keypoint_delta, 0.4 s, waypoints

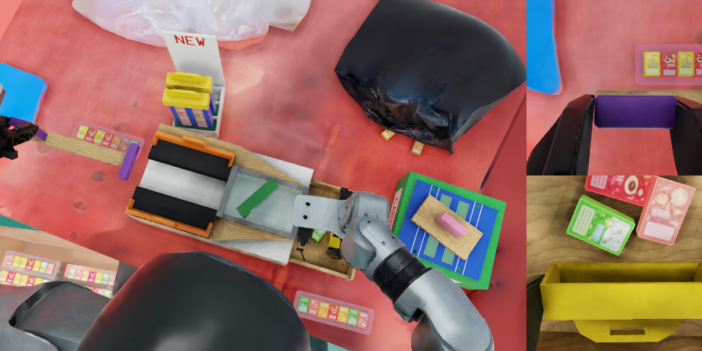R 126 748 94, -8 100 1, 25 1 97, 74. L -385 655 248, 17 82 55, 95 0 -30, 34. Camera 788, 0 97 25, 100 0 0

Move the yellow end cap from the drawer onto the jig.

R486497505501501508496501492 L484541472495502499515501498
